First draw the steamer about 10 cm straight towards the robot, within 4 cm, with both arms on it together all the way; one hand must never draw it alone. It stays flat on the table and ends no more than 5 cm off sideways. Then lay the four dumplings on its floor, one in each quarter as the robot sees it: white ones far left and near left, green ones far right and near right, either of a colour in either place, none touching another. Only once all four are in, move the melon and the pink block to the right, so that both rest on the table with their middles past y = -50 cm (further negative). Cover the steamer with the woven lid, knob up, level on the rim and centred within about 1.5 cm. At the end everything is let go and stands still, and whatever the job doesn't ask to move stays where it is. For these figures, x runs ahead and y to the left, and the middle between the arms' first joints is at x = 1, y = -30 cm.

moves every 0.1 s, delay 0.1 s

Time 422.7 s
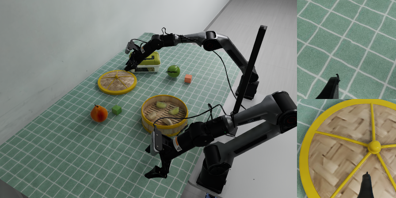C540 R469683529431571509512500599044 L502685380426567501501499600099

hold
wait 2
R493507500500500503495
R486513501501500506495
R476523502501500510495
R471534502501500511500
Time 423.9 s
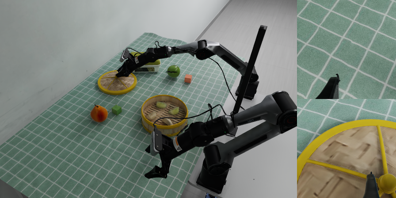C540 R456695530419558510512500599038 L502685380426567501501499600099

R492517501
R498516501
R501514500500500497500
R502512500499500497500
R502511500500500497500
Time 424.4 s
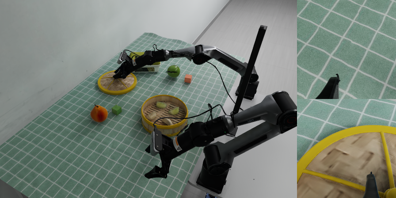C540 R452697531418556510512500599038 L502685380426567501501499600099

R502511501500500497500
R502511501500500497500
R502510500500501497500
R502506501
R501502500
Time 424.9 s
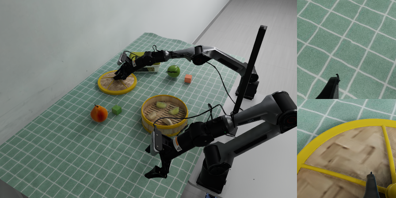C540 R453699530419558510512500599038 L502685380426567501501499600099

hold
hold
R500501500500500500494
R500501500500500500494
R500501501500500500488
